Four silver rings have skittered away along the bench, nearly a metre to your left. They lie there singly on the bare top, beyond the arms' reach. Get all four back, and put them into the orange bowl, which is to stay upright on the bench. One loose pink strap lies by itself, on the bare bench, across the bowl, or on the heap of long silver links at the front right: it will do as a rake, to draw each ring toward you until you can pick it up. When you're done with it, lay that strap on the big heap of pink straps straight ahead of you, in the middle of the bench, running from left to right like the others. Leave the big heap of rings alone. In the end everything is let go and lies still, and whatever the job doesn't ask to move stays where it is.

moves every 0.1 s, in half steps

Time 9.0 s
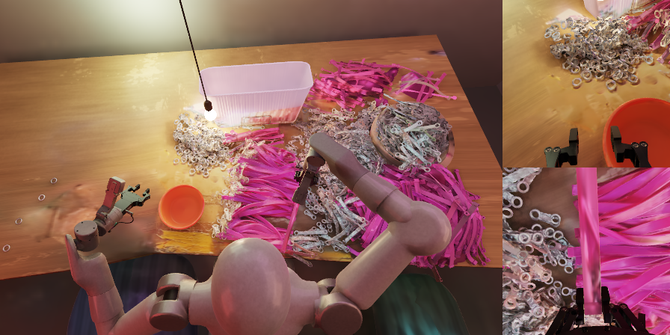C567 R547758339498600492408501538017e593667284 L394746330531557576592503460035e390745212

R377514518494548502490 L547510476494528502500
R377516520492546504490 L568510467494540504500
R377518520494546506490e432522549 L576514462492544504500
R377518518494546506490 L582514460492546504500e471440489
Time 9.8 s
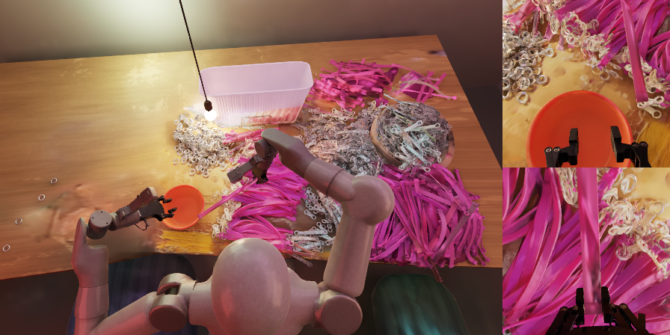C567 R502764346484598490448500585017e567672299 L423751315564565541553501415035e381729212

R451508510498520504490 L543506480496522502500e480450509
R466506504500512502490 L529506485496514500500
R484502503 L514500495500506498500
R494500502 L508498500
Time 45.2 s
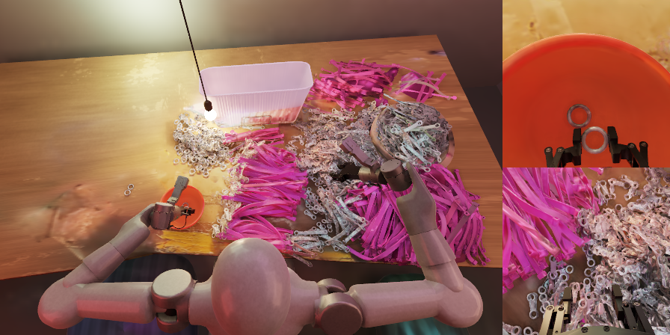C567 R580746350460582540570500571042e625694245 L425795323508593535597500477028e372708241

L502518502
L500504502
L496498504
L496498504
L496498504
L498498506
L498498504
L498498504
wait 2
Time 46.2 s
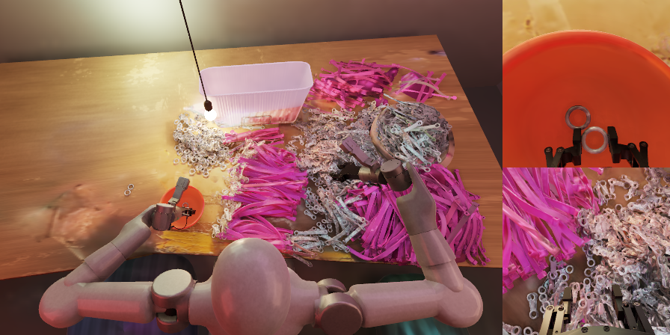C567 R580746350460582540570500571042e625694245 L425796323508593535597500477028e373709241

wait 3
L496484502500500500514
L492466504500500500514
L476434509500496500512
L459412514500494500500
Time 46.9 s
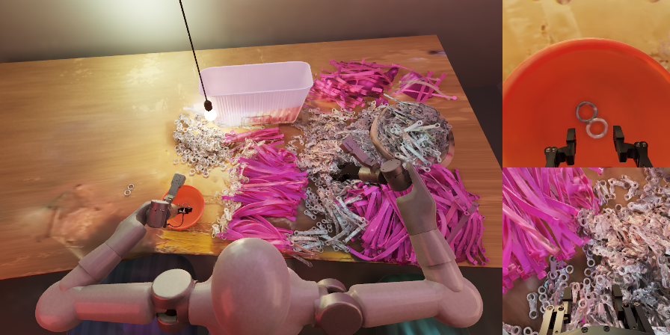C567 R580746350460582540570500571042e625694245 L421787324508594534598499479041e372706239

L433418527504490500500
L414436534504486500500
L390466539502482502500
L380484544502480500500
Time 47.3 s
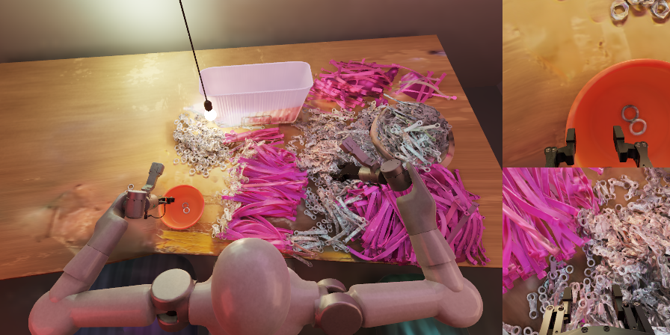C567 R580746350460582540570500571042e625694245 L403777331504593537599500488041e372701235

L370496544500478500500
L370498546502478500500
L374500546502478500500
L376502544500478500500
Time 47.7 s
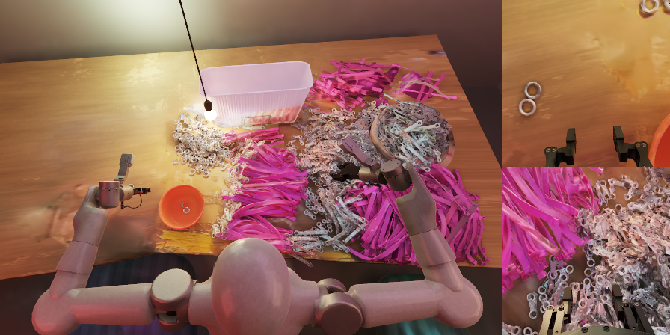C567 R580746350460582540570500571042e625694245 L376776340498593538600501504041e372704238

L392514539500482498500
L408528536502484498500
L433550525500486498500
L451564518500488498500
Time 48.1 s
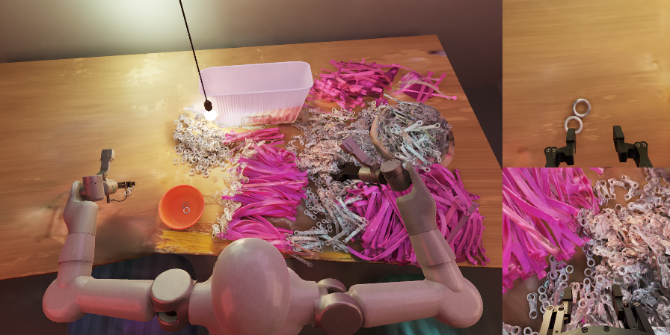C567 R580746350460582540570500571042e625694245 L358782347495592539599500515041e373709244

L474558507498494500500
L486542499e504524510
L498522498e502516502
L502512496
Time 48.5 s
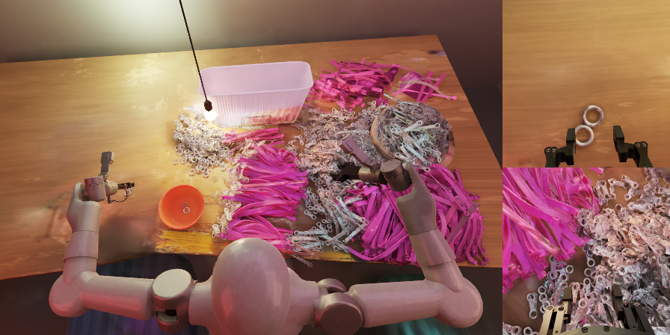C567 R580746350460582540570500571042e625694245 L355789348494592538599500516041e374713247

L502504498
L502504498
L502504498
L502504498
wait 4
L500514506
L499530514
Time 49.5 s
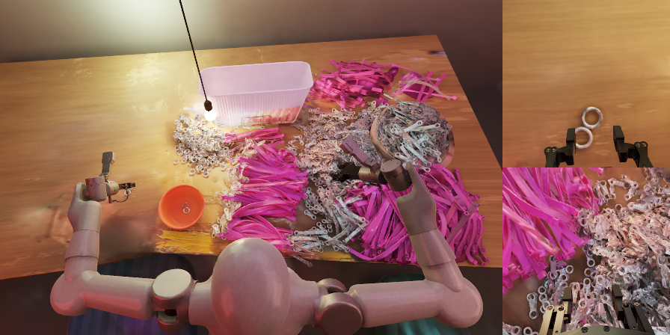C567 R580746350460582540570500571042e625694245 L356791349494592538599500516041e374714248

L497544518
L495552520
L495540514
L498526508
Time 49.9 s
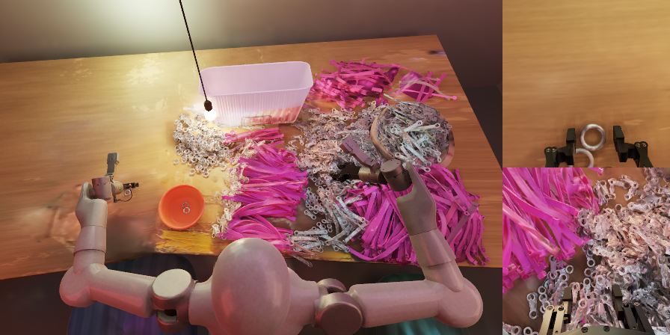C567 R580746350460582540570500571042e625694245 L355800352494592538599500516041e376719252

L498510504
hold
hold
hold
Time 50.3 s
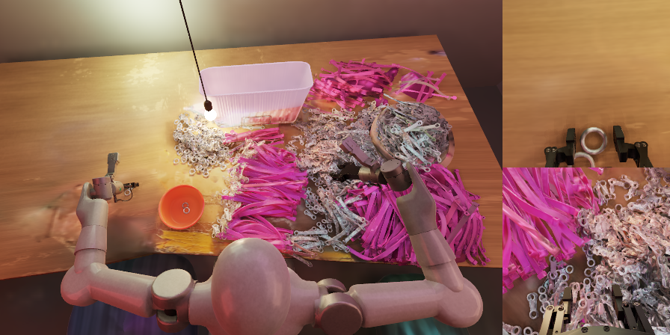C567 R580746350460582540570500571042e625694245 L355801352494592538599500516041e376719253

L498500498500498500460
L498500498500498500460
L500500500500500500472
L500500500500500500472
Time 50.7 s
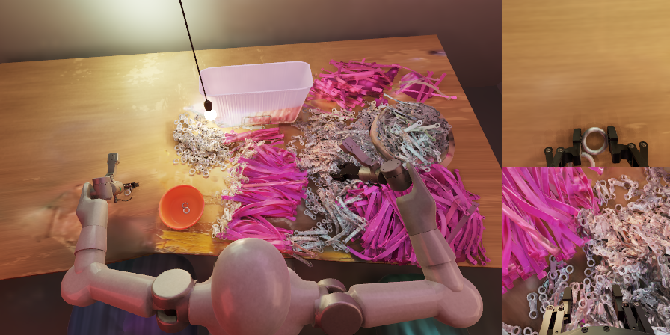C567 R580746350460582540570500571042e625694245 L355801352494592538599500517028e376719253

L500500500500500500472
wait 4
L502484498
L506468496
L514428497502502500490
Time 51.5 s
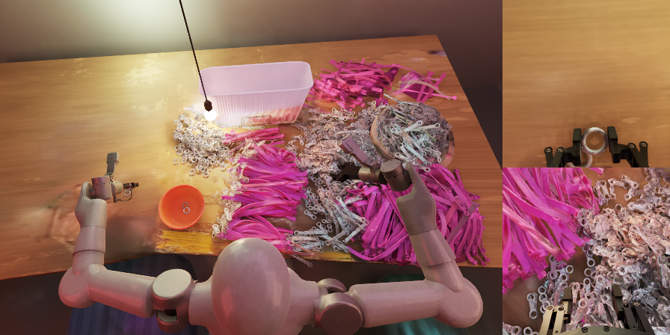C567 R580746350460582540570500571042e625694245 L356797351494593537599500517028e375717251

L522398493502506500490
L539396488502508502490
L555410481502510502490
L580438470500516500490
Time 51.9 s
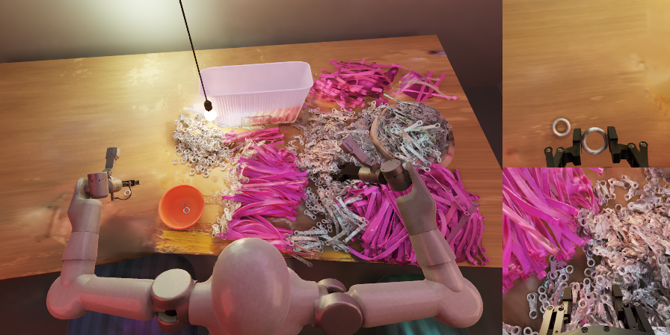C567 R580746350460582540570500571042e625694245 L364780348496593537599500512028e373711246

L594458461500518500490
L608484451500520502490
L615496448500522502490
L619504444496522502490
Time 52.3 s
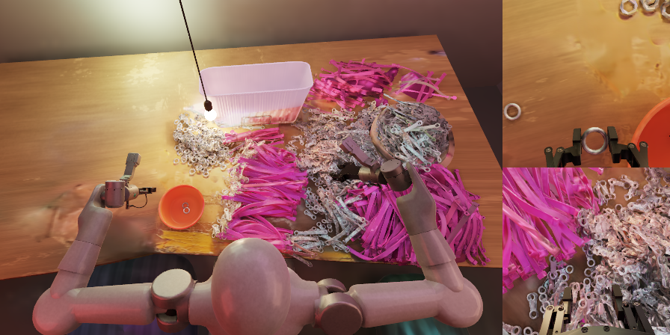C567 R580746350460582540570500571042e625694245 L389775338501593538600500497028e372703237

L617502446496522502490
L608518451498520500490
L596534455500518500490
L576554462498516500490
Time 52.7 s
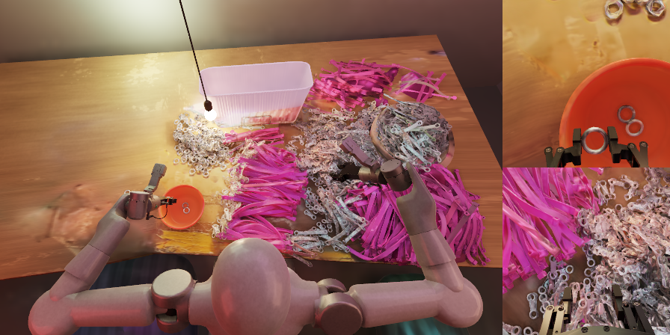C567 R580746350460582540570500571042e625694245 L409780329506593537599500484028e372702236

L557566471498512500490
L541572478498508500490
L529572483498508500490
L519554489
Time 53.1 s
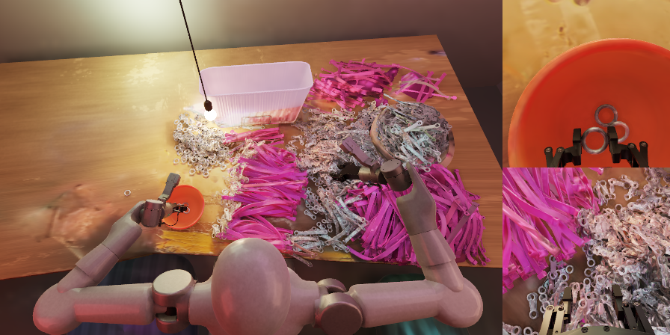C567 R580746350460582540570500571042e625694245 L417793325508593536597500477028e372705238

L510538492
L502518498
L500506498
hold
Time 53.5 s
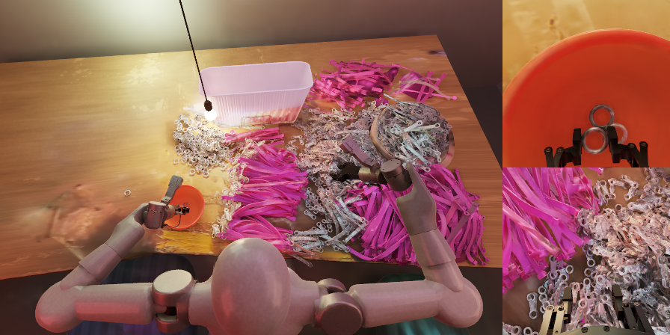C567 R580746350460582540570500571042e625694245 L418796324509593535597500477028e372706239

hold
L494484502500500500514
L490470504500500500514
L475436511502496500512
L463412512502494500500
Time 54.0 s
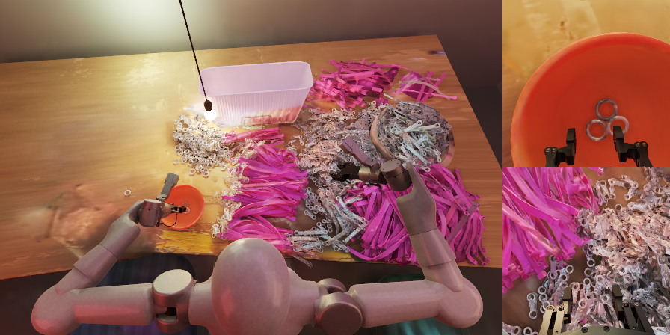C567 R580746350460582540570500571042e625694245 L415788324508594534598499479041e372703237

L439416523504490502500
L423432526504486502500
L396458529504482500500
L380476534504480500500
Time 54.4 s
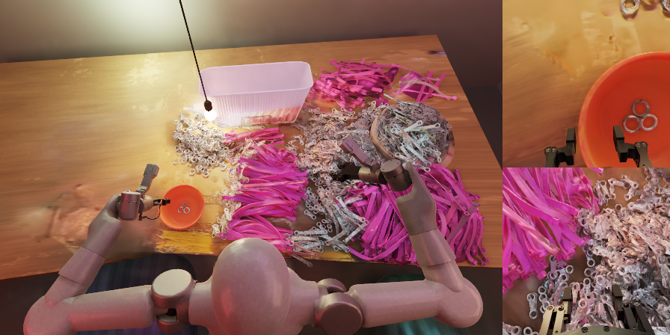C567 R580746350460582540570500571042e625694245 L398777329505593536599499488041e372698233

L368490532502478502500
L372494532502478500500
L376496532502478500500
L378498534502478500500
